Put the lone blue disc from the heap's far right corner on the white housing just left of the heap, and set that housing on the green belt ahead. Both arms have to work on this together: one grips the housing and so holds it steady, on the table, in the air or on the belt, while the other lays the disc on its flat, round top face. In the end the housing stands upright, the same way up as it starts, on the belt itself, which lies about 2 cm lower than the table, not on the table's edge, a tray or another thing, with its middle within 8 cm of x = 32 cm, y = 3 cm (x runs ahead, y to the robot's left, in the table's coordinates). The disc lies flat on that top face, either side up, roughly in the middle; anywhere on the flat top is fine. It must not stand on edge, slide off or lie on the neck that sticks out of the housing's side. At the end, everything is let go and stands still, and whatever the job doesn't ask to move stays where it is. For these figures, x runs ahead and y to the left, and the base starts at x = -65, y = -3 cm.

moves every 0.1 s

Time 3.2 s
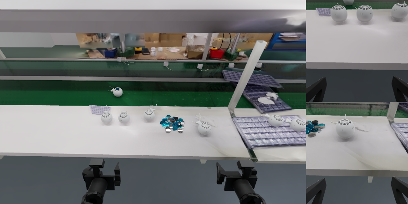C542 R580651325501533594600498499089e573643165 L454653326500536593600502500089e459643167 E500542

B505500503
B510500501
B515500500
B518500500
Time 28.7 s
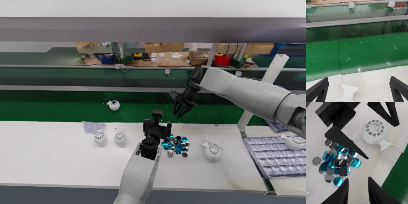C542 R527637376455582464449510586026e609577303 L508647376521533592597500478083e464654225 E500542

R526516481500497500500 L486502485499504500500e472502490
R521518480500495501500 L485503484499506501500
R516517481499495500500 L489503485500505501500
R515525485499496499500 L489506484500504500500
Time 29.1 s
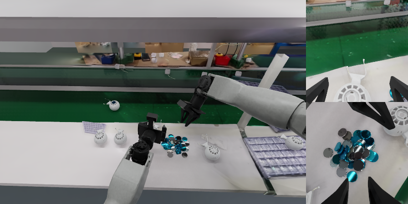C542 R536645368457582461444510582026e617580298 L502647371527534590596501471083e453654221 E500542

R511527490500497500500 L489507484499505500500
R509527491500497500500 L490506485499505500500
R507517494 L491505492
R505513498 L494505493
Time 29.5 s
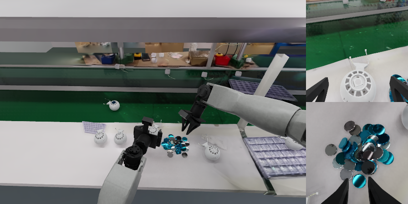C542 R538655363459581458440511579026e617583297 L498649367530535589594501467083e447654217 E500542

R504513500 L497505493
R504513501 L497505492500502499500
R503511500500499500500 L497506493
R503511499 L495505495
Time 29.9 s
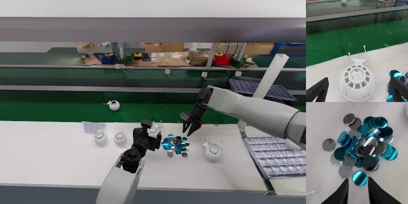C542 R540658364459581459441510580026e617585296 L498650364532534588594500466083e446654215 E500542

R501509499 L496504496
R500507500 L499503495
R500507501 L499503495
R501508501 L498504496
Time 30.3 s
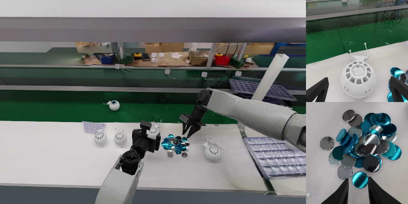C542 R540661363459581459440510579026e616586296 L497651363532534588594500466083e446654214 E500542

R501506500 L498504497
R501503500 L498502498
Re499505498 L499502498
Re499504498 L499501498
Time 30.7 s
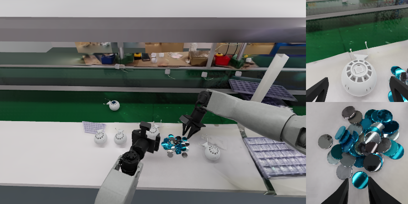C542 R540663363460582459440510579026e616587296 L497652363532534588594500466083e445654213 E500542

L500501498
hold
hold
hold
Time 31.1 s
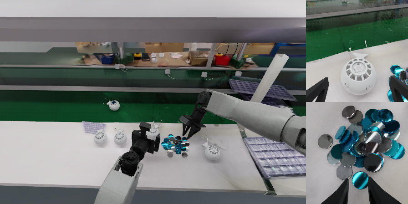C542 R540663363459582459440510579026e616588296 L497652363532534588594500465083e445654213 E500542

hold
hold
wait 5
R499500501 L500502502
R499501501 L501504504
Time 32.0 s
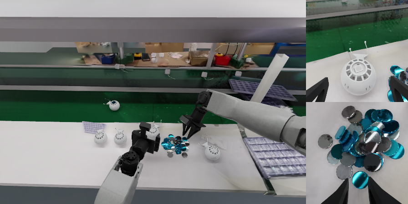C542 R540663364459582459440510580026e616588296 L497652363533534588594500465083e445654213 E500542

R498502500 L502505505
R498502500 L502506505
R497502500 L502505506
R498501500 L503503505
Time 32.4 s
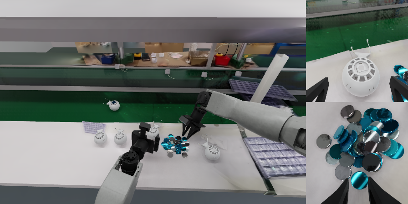C542 R540664364459581459440510580026e615588296 L496654364532534588594500466083e445654214 E500542

R498502500 L503504506
R498503500 L503504506
R498503500 L503503505
R498502500 L504503505
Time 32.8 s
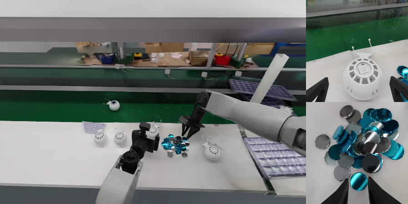C542 R539664364459581459440511580026e615589296 L496656366532534588594500466083e445654215 E500542

R499503500 L504504506
R499502500 L504504505
R499503500 L504505505
R499503500 L504505506
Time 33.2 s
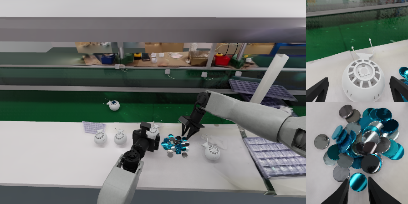C542 R539665364459581458440511580026e614589296 L497658368532534588594500466083e446654217 E500542

R499503500 L504504505
R499503500 L504503505
R499503500 L504504505
R499502500 L504504505
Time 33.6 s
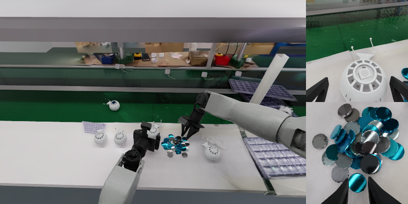C542 R539666364459581459440510579026e614589296 L497659369532534588594500466083e447654218 E500542

R500502500 L504504505
R500503500 L504504506
R500502500 L504504505
R500503500 L504502504
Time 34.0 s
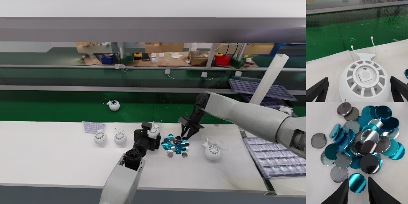C542 R539666364459581459440510580026e614590296 L498661371532534588594500466083e447654219 E500542

R500503500 L504502503
R500503500 L503501502
R500503499 L502501501
R500504499 L502500501
